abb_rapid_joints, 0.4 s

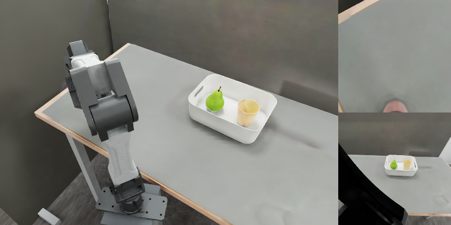R joints 36 87 62 -32 0 0, 283 207 97, 45 32 -83, 59 -81 0, 73. Camera -315 -168 721, 69 13 -71, 18 -98 0
MoveAbsJ [36.2,86.7,61.8,-31.5,0.2,0.2], vmax, fine, tool0;
g_MoveTo 73.4;

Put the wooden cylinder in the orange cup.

MoveAbsJ [36.2,87.5,61.7,-31.0,0.4,0.0], vmax, fine, tool0;
g_MoveTo 73.6;
